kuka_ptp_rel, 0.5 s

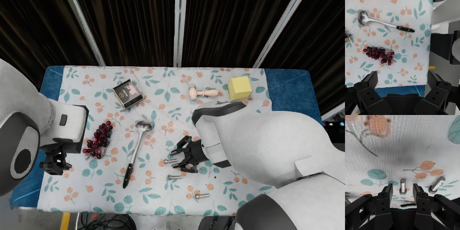R joints 25 22 -7 -143 84 132 -24, 366 -13 24, -13 70 -71, -98 -18 0, 36. L joints 1 -40 -1 -154 0 113 45, 325 251 308, -3 1 -100, -100 0 3, 85. Camera 192 -3 869, 38 1 -92, 4 -100 1

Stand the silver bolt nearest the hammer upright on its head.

R: PTP_REL {A1 -0.16, A2 1.32, A3 0.11, A4 0.62, A5 0.68, A6 -0.08, A7 -0.95}
